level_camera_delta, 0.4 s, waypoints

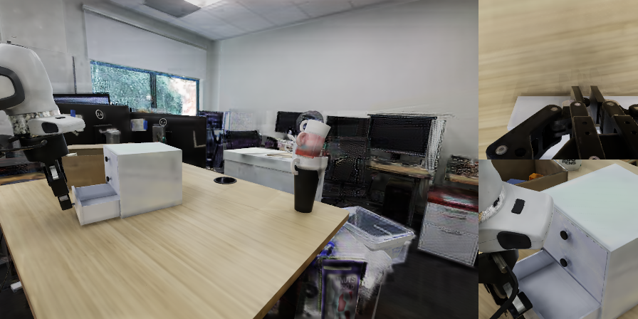R -409 238 527, 13 99 10, -63 0 77, 13. Camera 277, 1 21 98, 100 -5 0

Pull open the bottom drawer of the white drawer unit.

R498500498500499501487
